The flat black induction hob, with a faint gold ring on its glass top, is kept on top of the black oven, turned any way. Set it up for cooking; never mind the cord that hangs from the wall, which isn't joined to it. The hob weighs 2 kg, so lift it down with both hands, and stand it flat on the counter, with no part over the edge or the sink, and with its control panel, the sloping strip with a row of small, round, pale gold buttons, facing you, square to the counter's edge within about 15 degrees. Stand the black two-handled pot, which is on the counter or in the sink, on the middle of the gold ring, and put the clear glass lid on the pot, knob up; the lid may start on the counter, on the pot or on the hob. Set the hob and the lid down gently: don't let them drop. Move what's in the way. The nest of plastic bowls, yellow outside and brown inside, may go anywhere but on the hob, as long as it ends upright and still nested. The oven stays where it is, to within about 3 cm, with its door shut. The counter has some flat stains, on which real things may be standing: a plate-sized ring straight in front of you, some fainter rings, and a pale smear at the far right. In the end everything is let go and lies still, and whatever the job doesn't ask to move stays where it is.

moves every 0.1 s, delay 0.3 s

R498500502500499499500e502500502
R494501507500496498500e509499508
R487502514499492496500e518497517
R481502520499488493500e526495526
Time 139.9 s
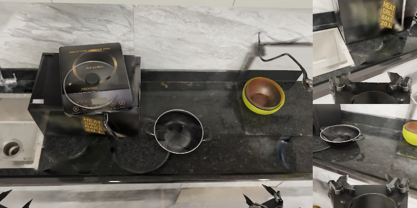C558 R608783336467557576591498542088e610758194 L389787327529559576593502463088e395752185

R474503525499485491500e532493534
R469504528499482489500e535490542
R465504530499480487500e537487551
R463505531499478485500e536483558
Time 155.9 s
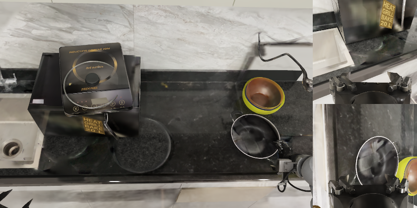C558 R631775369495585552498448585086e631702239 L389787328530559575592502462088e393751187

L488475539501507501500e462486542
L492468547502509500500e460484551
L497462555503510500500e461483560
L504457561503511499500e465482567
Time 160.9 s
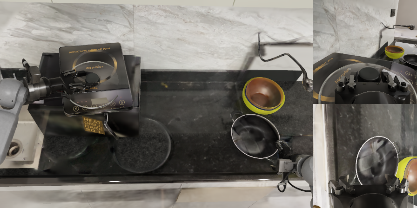C558 R631775369495585552498448585086e631702239 L453730424580535549553501415052e377723300

L500478500e503485500
L502480498e503485499
L503480497
L502480497
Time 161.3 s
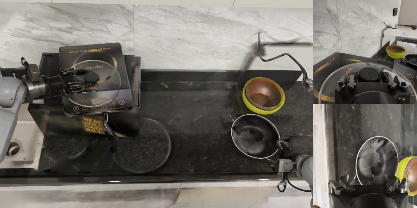C558 R631775369495585552498448585086e631702239 L452727425579536550554500416052e378721300

L503476497
L503476498
L503477498
L503483497
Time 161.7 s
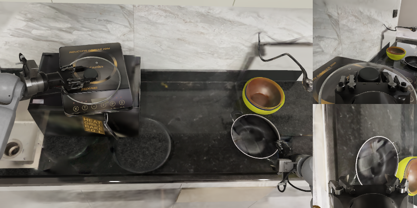C558 R631775369495585552498448585086e631702239 L452723425578536550554500416052e379718300

L503488497e501492499
L503491497e501493499
L502492498
L502492498
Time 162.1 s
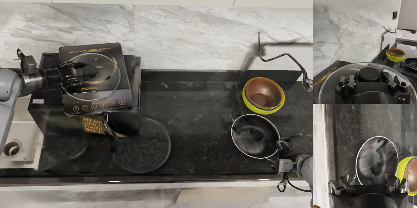C558 R631775369495585552498448585086e631702239 L452719425579536550554500416052e380716301

L503492498
L503493498
L502495498
L500497499
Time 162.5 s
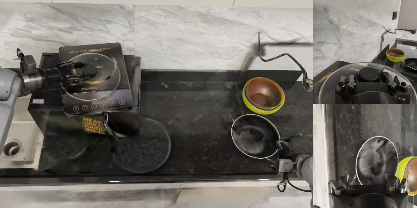C558 R631775369495585552498448585086e631702239 L452719425579536550554500416052e380715300

hold
hold
hold
L497500495e497502496
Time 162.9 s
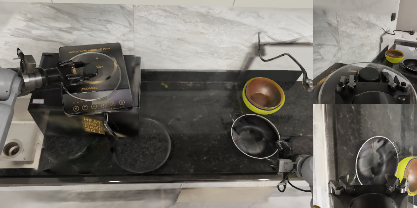C558 R631775369495585552498448585086e631702239 L452717424579535550553501415052e378716298

L490502480499502498490e488507485
L480505460498504497490e477515470
L472508441498504496490e470522454
L471507426499505496490e467527440
L473507413499506497490e470529431
L478509407500505499490e477528425
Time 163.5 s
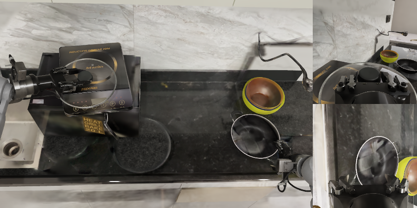C558 R631775369495585552498448585086e631702239 L445718410583532546550497413052e372720288

L484510407500505501490e484526423
L491513413500504502490e493522428
L497513426500503503490e499518437
L500513443499502503490e502513451
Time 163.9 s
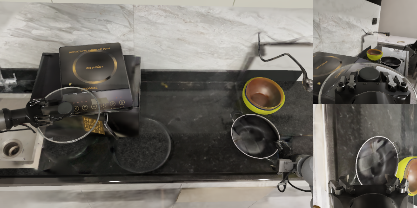C558 R631775369495585552498448585086e631702239 L434721370587530540543496410052e363731258

L503509465e503507470
L502506486e502502487
L502504496
L501503499
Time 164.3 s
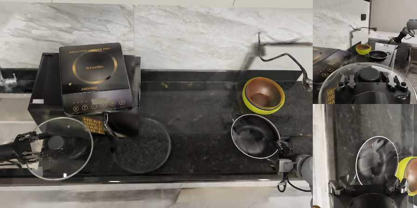C558 R631775369495585552498448585086e631702239 L434724350587532538541498409052e362736241

L500503500
L500503500
L500503500
hold
